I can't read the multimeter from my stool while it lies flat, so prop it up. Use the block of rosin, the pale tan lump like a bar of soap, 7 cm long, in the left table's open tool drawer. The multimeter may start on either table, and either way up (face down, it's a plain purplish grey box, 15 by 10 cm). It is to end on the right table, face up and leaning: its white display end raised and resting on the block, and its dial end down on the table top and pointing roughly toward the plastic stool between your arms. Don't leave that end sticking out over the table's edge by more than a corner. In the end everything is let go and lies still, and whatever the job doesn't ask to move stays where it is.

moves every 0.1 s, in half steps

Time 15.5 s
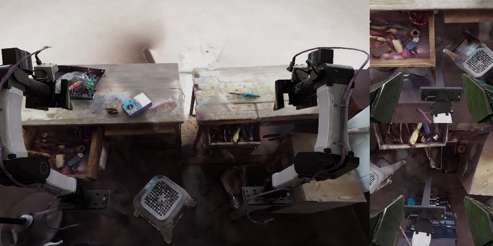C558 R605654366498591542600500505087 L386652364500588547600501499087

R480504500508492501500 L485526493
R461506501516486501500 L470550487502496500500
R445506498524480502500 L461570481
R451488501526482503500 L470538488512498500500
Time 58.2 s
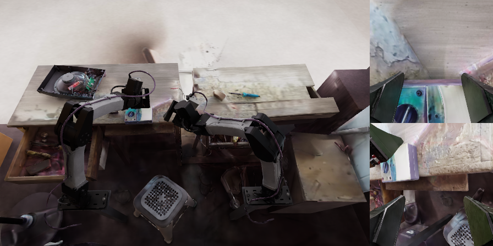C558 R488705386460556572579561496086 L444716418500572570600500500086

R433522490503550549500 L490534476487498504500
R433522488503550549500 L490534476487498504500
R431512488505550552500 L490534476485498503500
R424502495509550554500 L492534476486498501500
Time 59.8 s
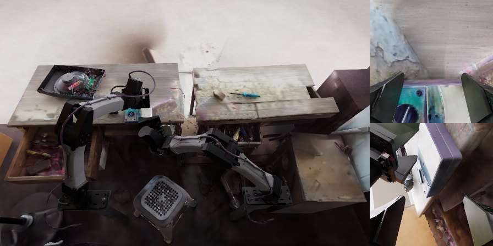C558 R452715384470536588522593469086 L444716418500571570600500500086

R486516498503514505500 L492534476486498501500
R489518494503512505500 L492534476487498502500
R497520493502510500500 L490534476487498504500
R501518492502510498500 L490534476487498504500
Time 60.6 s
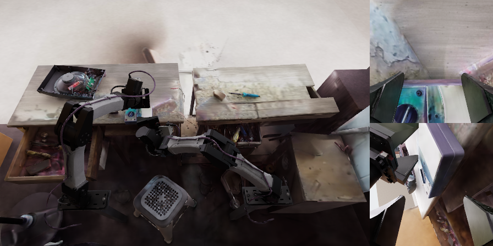C558 R449715384472536589517593468086 L444716418500571570600500500086

R501516492503508496500 L492534476486498501500
R501516492504508499500 L490534476487498504500
R501516492504508499500 L490534476487498504500
R501516492504508499500 L490534476487498504500
R501518492504508499500 L492534476487498504500
R501518492504508499500 L492534476485498503500
R501518492504506499500 L492534476486498501500
R501516492504506499500 L492534476486498501500
R501516492504506499500 L492534476487498504500
R501516492504506499500 L490534476487498504500
R501516492504506499500 L490534476487498504500
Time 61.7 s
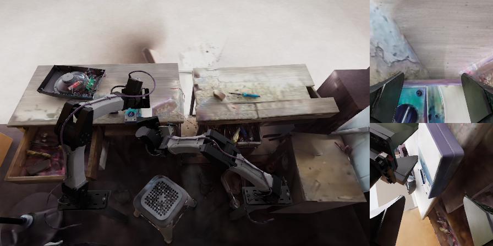C558 R450715384472536589518593468086 L444716418500571570600500500086

R501516492504506499500 L492534476486498501500
R501514492502506498500 L492534476486498501500
R501508496 L492534476487498504500
L490534476487498504500
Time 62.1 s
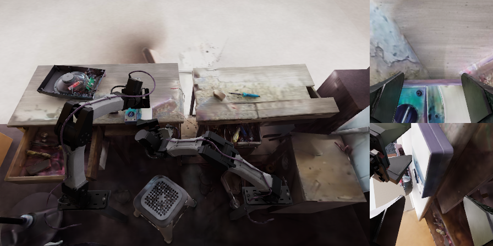C558 R450718383474536590519593468086 L444716418500571570600500500086

R499492504 L490534476487498504500
R499492506 L492534476486498501500
R499490504 L492534476486498501500
R499492504 L492534476487498504500
R499492504 L491534470487498504500
R499492504 L490534464487500504500
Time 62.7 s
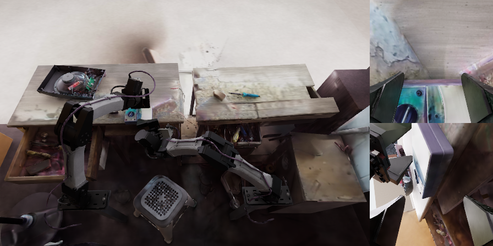C558 R450718383474536590519593469086 L444716418500571570600500500086

R499492504 L493534458485502503500
R499492504 L492534456485502503500
R499492504 L491534458485504503500
R499494504 L494534456485504503500
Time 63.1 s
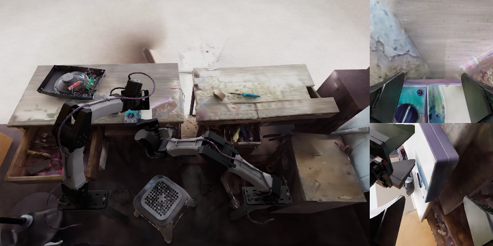C558 R450717383475535590518593469086 L444716415500571570600500500086

L494534462485504503500
L493534468485504503500
L495534473486502501500
L495534473486502501500
L494514487485502503500
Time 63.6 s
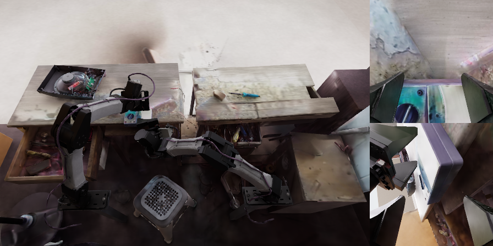C558 R449716383475535590517593469086 L444716414500571570600500499086

L494494501486502501500
L493464503486502501500
L494436509492502501500
L495430517
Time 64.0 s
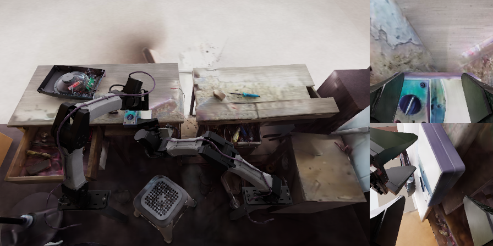C558 R449717383475535590517593469086 L443714411499578562600504498086

L490410523
L487388528511500494500
L488382530516498493500
R500502502 L465378528518498491500
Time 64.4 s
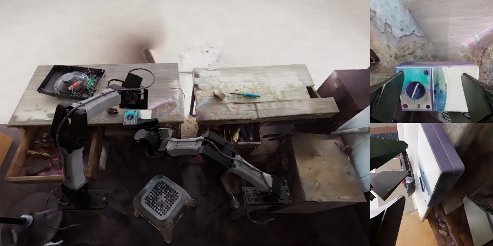C558 R449717383475535590517593469086 L442708408498582557600506495086

R495502503502500502500 L441382526520496489500
R495502505 L432392529522496490500
R495502505 L424406525522498492500
R493496507503500505500 L422426517519500493500
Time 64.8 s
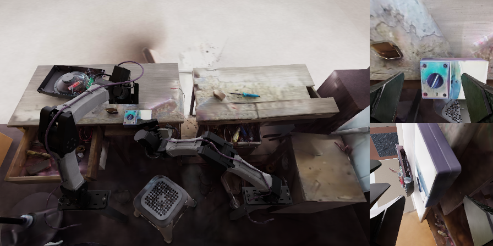C558 R449718384475535590518593469086 L432698408498581559600505497086

R491492506503498505500 L419438510516500493500
R490490508503498507500 L413438511518500493500
R490490508505498507500 L412430515519500493500
R486490508505498507500 L416428516521502494500
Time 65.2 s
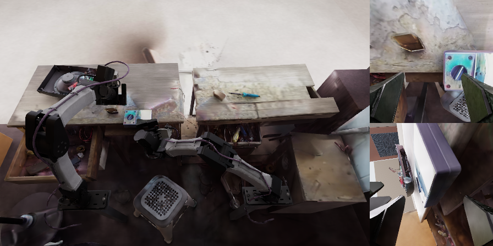C558 R448719384475535590517594469086 L418696404498582557600504498086

R485488505505498509500 L416428516521502494500
R484486507505498509500 L416432514521504494500
R486484508505496509500 L419436512519504495500
R489484506505496507500 L442440518521504496500
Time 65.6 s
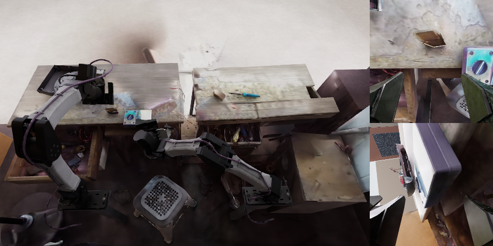C558 R447719384474534590516594469086 L405692402498582558600503499086

R489484504505496507500 L452442520521504498500
R491488505503496505500 L458446519521504498500
R491488503503496505500 L456446519521502498500
R491488503503496505500 L456446521521500498500
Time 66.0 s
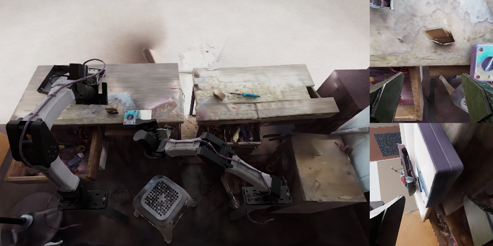C558 R447719384474533591515594470086 L400691400500582557600502497086

R491488503503496505500 L462444522521500498500
R491490503503496505500 L467446525521500498500
R491488503503496505500 L469446525523500498500
R491488503503496505500 L469442527525500498500
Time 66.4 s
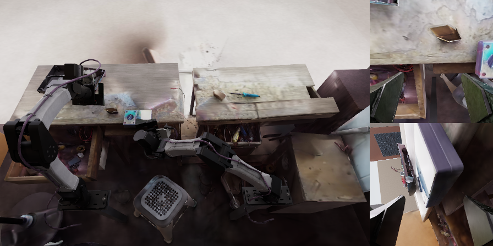C558 R447719384474533591515594470086 L397690399500583556600502497086

R491490503503496505500 L469440527525500498500
R491490503503496505500 L469442527525500498500
R491490503503496505500 L475446528523498498500
R491490503504496503500 L481448529523498498500
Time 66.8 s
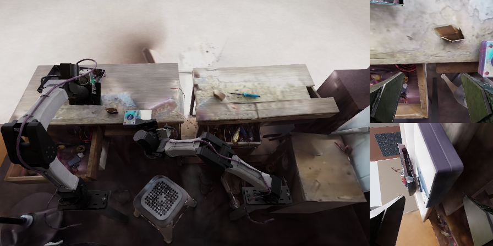C558 R447718384474533591515594470086 L394689399501582557600502497086

R491488503 L485448530523498498500
R493490503 L484448532525498498500
R493490503 L484446532525498498500
R493490503 L484448532525498498500
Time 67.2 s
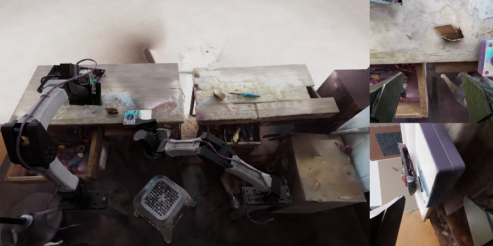C558 R447718384473533591515594471086 L395690399501583556600501497086

R493492503 L484446532524498500500
R493490503 L484448532524498500500
R493492503 L482448531524498500500
R493492503 L482448531524498500500
R493492503 L484448532524498500500
R493492503 L484448532525498498500
R493490503 L484446532525498498500
R496492501 L484448532525498498500
R496494501 L482448531524498500500
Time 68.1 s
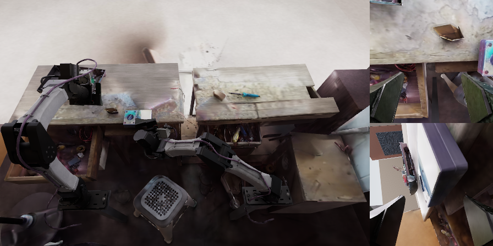C558 R446718385473532591514595471086 L395690399501583556600501496086

R498496502 L482446531524496500500
R498496502 L482446531524496500500
L482448531524496500500
L482448531524496500500
L482448531524496500500
L482446531524496500500
L482448531524496500500
